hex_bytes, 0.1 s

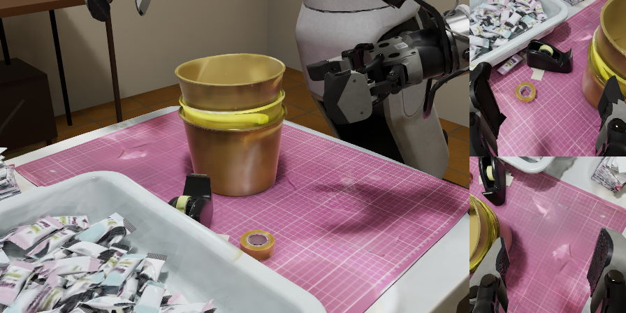R -183 166 827, -14 65 -74, -96 10 27, 75. L 99 212 605, -95 30 -3, -5 -5 100, 89. Camera 416, 0 45 89, 100 1 0

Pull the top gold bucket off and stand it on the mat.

81A74E8598777C27CB7F27938797FD78E850832578
